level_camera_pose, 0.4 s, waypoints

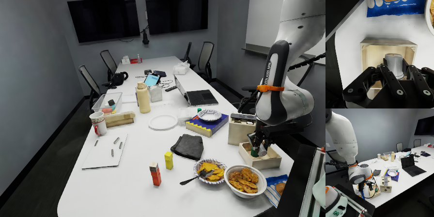R 389 546 622, 0 100 1, -100 0 -7, 35. Camera 630, -4 43 90, 99 10 0
R597636406500600501400500493035

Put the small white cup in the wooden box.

R598647405500600501400500493000
